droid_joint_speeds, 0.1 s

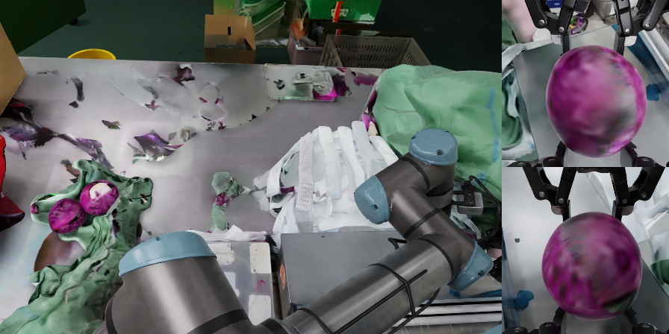R joints 40 -68 81 -82 -65 48, 540 -509 210, 12 51 -85, 98 -22 0, 53. L joints 37 -44 49 -111 -108 -133, 562 -406 213, -9 -39 -92, -98 21 0, 52. Camera 149 21 902, 64 1 -77, 11 -99 8

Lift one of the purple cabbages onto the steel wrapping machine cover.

[-0.01, 0.00, -0.01, 0.00, 0.00, -0.01, 0.41, 0.01, -0.01, 0.02, -0.01, 0.00, 0.01, 0.41]
